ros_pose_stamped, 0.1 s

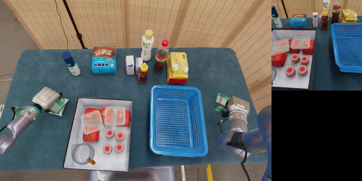R 372 -491 104, 14 22 -97, 80 -60 -1, 2, tips -17 91 112, -32 101 126, -34 80 85, -48 80 71, -62 79 58. L 527 351 52, 9 15 -98, 82 -57 -1, 72, tips -6 79 132, 8 139 143, 19 78 94, 34 77 79, 51 79 68. Camera 199 -22 831, 41 -7 -91, -12 -99 2
right_pose: {position: {x: 0.3716, y: -0.4914, z: 0.1038}, orientation: {x: -0.886, y: -0.444, z: -0.114, w: 0.066}}
right_gripper: {position: 0.0023}
right_thumb: {thumb_x: -0.0168, thumb_y: 0.0906, thumb_z: 0.1124}
right_index: {index_x: -0.0321, index_y: 0.1013, index_z: 0.1259}
right_middle: {middle_x: -0.0345, middle_y: 0.0802, middle_z: 0.0853}
right_ring: {ring_x: -0.0483, ring_y: 0.0801, ring_z: 0.0710}
right_little: {little_x: -0.0615, little_y: 0.0792, little_z: 0.0576}
left_pose: {position: {x: 0.5268, y: 0.3508, z: 0.0522}, orientation: {x: -0.882, y: -0.462, z: -0.075, w: 0.047}}
left_gripper: {position: 0.0720}
left_thumb: {thumb_x: -0.0055, thumb_y: 0.0787, thumb_z: 0.1323}
left_index: {index_x: 0.0078, index_y: 0.1394, index_z: 0.1426}
left_middle: {middle_x: 0.0192, middle_y: 0.0781, middle_z: 0.0945}
left_ring: {ring_x: 0.0342, ring_y: 0.0772, ring_z: 0.0789}
left_little: {little_x: 0.0509, little_y: 0.0789, little_z: 0.0684}

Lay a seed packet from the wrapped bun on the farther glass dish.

right_pose: {position: {x: 0.3766, y: -0.4706, z: 0.1212}, orientation: {x: -0.859, y: -0.494, z: -0.111, w: 0.071}}
right_gripper: {position: 0.0001}
right_thumb: {thumb_x: -0.0169, thumb_y: 0.0906, thumb_z: 0.1125}
right_index: {index_x: -0.0324, index_y: 0.1022, index_z: 0.1264}
left_pose: {position: {x: 0.5263, y: 0.3506, z: 0.0459}, orientation: {x: -0.882, y: -0.462, z: -0.074, w: 0.046}}
left_gripper: {position: 0.0784}
left_thumb: {thumb_x: -0.0055, thumb_y: 0.0791, thumb_z: 0.1319}
left_index: {index_x: 0.0078, index_y: 0.1389, index_z: 0.1426}
left_middle: {middle_x: 0.0192, middle_y: 0.0781, middle_z: 0.0944}
